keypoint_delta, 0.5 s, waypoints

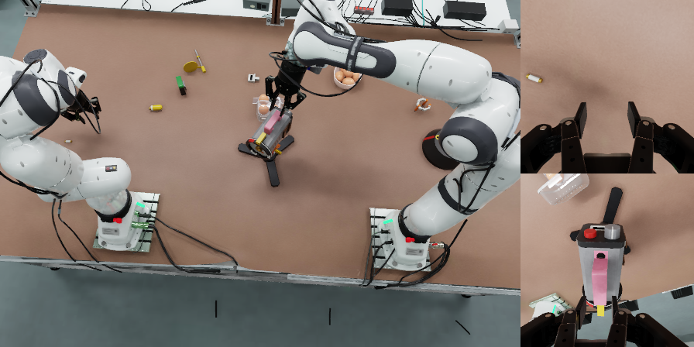R 66 947 585, -27 88 -40, 84 1 -54, 36. L -650 1165 676, 1 100 -2, 92 -1 39, 52. Camera 1276, 1 93 36, 100 -1 0

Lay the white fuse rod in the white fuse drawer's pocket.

R500500500496500502504500497 L385520456502501485491500525
